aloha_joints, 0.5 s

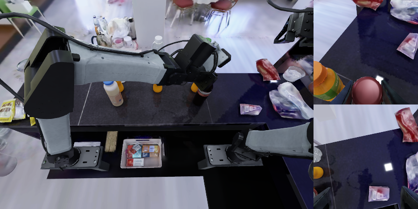R joints -25 74 95 -78 -7 -11, 269 -411 323, 54 -11 -83, -20 -98 0, 70. L joints -64 116 89 -4 0 0, 256 -222 183, 37 -78 -51, -90 -43 0, 28. Camera -88 0 554, 51 -2 -86, -2 -100 2
[-1.119, 2.027, 1.557, -0.066, 0.007, 0.001, 0.29, -0.439, 1.295, 1.655, -1.358, -0.128, -0.198, 0.72]

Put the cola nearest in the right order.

[-1.122, 2.030, 1.548, -0.057, -0.002, -0.008, 0.60, -0.439, 1.295, 1.655, -1.358, -0.128, -0.198, 0.71]
